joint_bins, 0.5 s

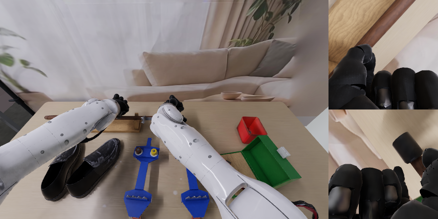R joints -51 -94 50 -54 -116 5 43, 628 -69 99, 14 -26 -95, -99 3 -16, 38, tips -19 -126 203, 2 -175 207, -4 -124 120, -5 -129 104, 21 -117 96. L joints 38 -60 -22 -62 64 5 -27, 635 214 84, 0 0 -100, 100 0 0, 0, tips 2 157 194, 11 152 180, -4 128 108, 4 136 94, 15 128 80. Camera 161 -10 622, 70 1 -72, 0 -100 -1

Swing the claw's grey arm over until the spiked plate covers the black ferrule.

99 158 163 83 178 106 82 135 126 130 128 126 125 129 128 128 128 128 128 128 128 128 128 128 128 128 127 128 128 128 0 128 128 128 128 128 128 128 128 128 128 128 128 128 128 128
